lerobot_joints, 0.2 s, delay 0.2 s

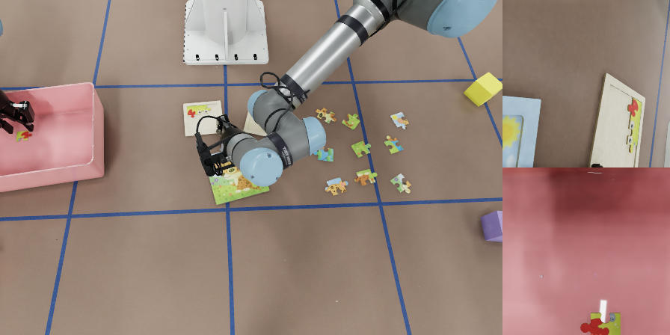R joints 43 -103 102 -53 118 51, 352 -559 27, 0 0 -100, 10 -99 0, 50. L joints -34 -151 -41 -117 -161 4, 374 -22 17, -68 -29 -67, -62 -26 74, 0. Camera 849 2 815, -41 6 -91, 6 100 4
{"right_j1.pos": 42.6, "right_j2.pos": -102.7, "right_j3.pos": 101.7, "right_j4.pos": -53.3, "right_j5.pos": 117.9, "right_j6.pos": 51.2, "right_grip.pos": 57, "left_j1.pos": -33.9, "left_j2.pos": -150.7, "left_j3.pos": -41.3, "left_j4.pos": -117.0, "left_j5.pos": -160.5, "left_j6.pos": 3.7, "left_grip.pos": 0}

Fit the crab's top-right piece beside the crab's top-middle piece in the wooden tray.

{"right_j1.pos": 42.7, "right_j2.pos": -100.9, "right_j3.pos": 99.2, "right_j4.pos": -52.7, "right_j5.pos": 118.0, "right_j6.pos": 51.1, "right_grip.pos": 56, "left_j1.pos": -33.9, "left_j2.pos": -150.7, "left_j3.pos": -41.3, "left_j4.pos": -117.0, "left_j5.pos": -160.5, "left_j6.pos": 3.7, "left_grip.pos": 0}
